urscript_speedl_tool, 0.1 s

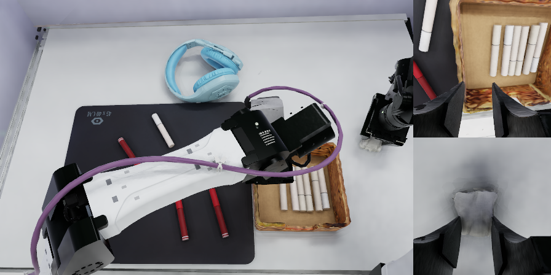R 382 718 351, 18 92 36, 92 -3 -39, 37. L 98 617 225, 15 91 40, 99 -16 -1, 33. Camera 737, -4 89 45, 100 4 0

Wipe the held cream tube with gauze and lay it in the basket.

speedl(in_tool([0.000, 0.000, 0.000, 0.00, 0.00, 0.00]), a=5) # right
rq_move(255) # right
speedl(in_tool([-0.047, -0.009, 0.092, 0.20, -0.10, 0.10]), a=5) # left
rq_move(165) # left
